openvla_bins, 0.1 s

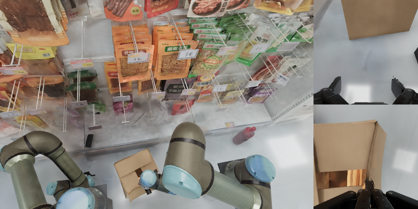R -74 487 1144, -11 47 87, 41 82 -39, 0. L -447 560 1348, 56 22 80, 22 89 -40, 88. Camera 1539, 9 -49 -86

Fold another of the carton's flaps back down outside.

127 125 129 130 127 128 0 128 128 128 128 128 128 255
